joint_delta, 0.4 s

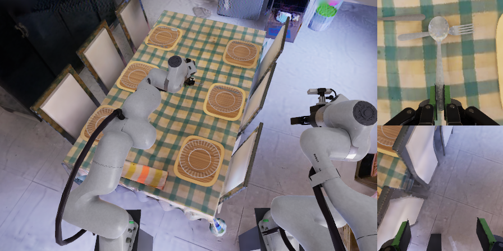R joints -2 -63 -8 -160 -5 125 -7, 349 -440 400, 48 0 -88, 3 -100 2, 88. L joints -19 61 -5 -58 7 141 -3, 813 52 104, 37 -15 -92, -37 -93 0, 11. Camera -150 35 1225, 51 0 -86, -1 -100 -1

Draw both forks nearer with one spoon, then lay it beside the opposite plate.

L503521501493499527505489
